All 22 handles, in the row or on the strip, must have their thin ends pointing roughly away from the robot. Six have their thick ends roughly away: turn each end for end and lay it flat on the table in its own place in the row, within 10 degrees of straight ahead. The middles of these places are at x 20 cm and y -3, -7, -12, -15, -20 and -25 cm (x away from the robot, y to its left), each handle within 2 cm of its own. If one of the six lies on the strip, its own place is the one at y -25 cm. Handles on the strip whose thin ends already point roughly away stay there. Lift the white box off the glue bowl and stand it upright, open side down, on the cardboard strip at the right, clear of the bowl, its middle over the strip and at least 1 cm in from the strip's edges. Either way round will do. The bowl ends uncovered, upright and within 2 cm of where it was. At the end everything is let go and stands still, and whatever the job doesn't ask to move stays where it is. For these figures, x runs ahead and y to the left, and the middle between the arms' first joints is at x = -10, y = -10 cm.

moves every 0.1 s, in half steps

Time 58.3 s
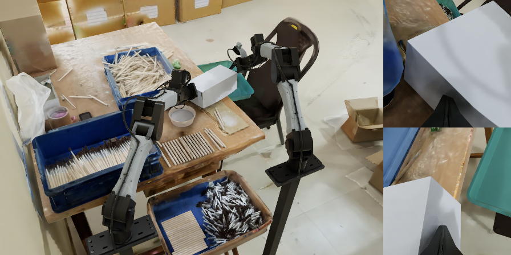C542 R545725597427562528562544565000 L502726558538551577588454487000

R469550453475490504500 L518472525520504494500
R468548451475490504500 L518472525520504494500
R467544454476490506500 L518468525521504493500
R466542452476490506500 L518468522521504493500
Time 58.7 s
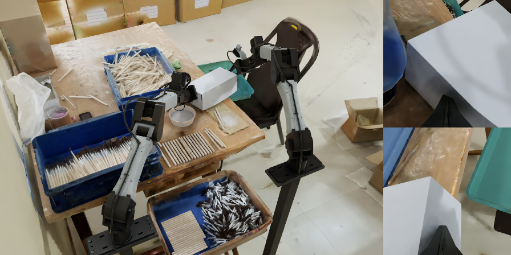C542 R545728597427563527562545564000 L502729558538553576588455488000

R466542452476490506500 L518468522520504494500
R466540452476490506500 L518468522520504494500
R466538452476490506500 L518468522521504493500
R467536454476490506500 L518466522521504493500
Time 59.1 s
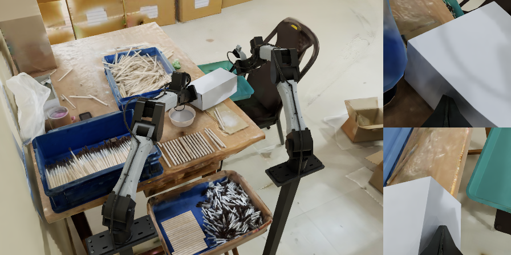C542 R545728597427563527562545564000 L502729558538553576588455488000

R467536454476490506500 L518466522520504494500
R467534454476490506500 L518468522520504494500
R467532454479490507500 L518468522520504494500
R467530454479490507500 L518466522520504494500
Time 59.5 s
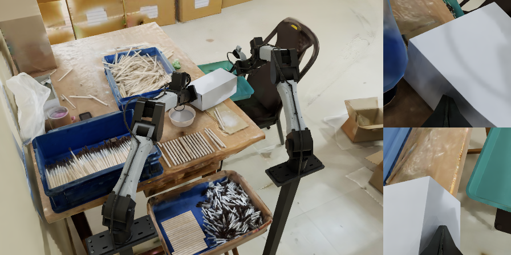C542 R545729597427563527562545564000 L502729558538553576588455488000

R467530454479490507500 L518466522520504494500
R467530454479490507500 L518466522521504493500
R475522466484492504500 L513476516516502496500
R483514480489496501500 L508488511510502497500
R499504498497500499500 L495490503504498500500
R516494517504504498500 L484494495498496501500
R522468525509506500500 L474482493
R530452527512508501500 L470454498504494500500
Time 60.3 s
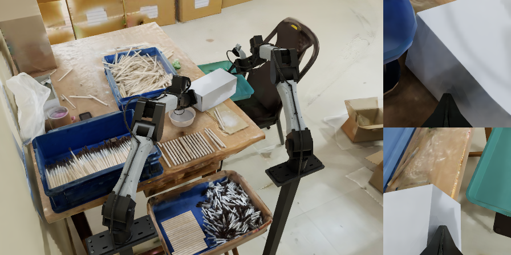C542 R545727598427562528562544565000 L502735555537557573589455490000

R536448526512508501500 L464426505509494500500
R537444523513508500500 L465410511512492498500
R539428513513508500500 L469386510517494498500
R547416503511510499500 L465376503517494498500
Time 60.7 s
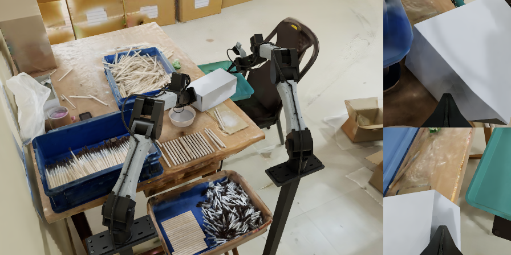C542 R545724599426561529562543566000 L501729553537556574589455489000

R546420501511510499500 L466396504514494497500
R539432502509508500500 L469416510514494497500
R534456505506508499500 L469444514511492499500
R530478505504508498500 L468466512507492501500
